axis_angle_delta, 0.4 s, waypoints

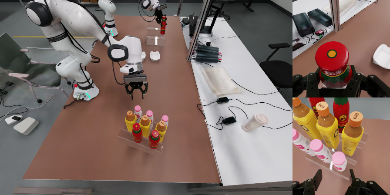R 462 -767 275, 7 -50 -86, -99 -13 0, 62. L 680 293 246, 47 -53 -71, -75 -66 0, 58. Camera 534 -1246 930, -2 59 -80, 100 4 0

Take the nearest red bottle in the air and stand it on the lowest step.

right position: 0.4 -1.4 -0.2; rotation: -0.64 -0.03 -0.76 2.1; gripper: 6.2
left position: 0.0 0.0 0.0; rotation: 0.87 -0.03 0.50 0.1; gripper: 4.0
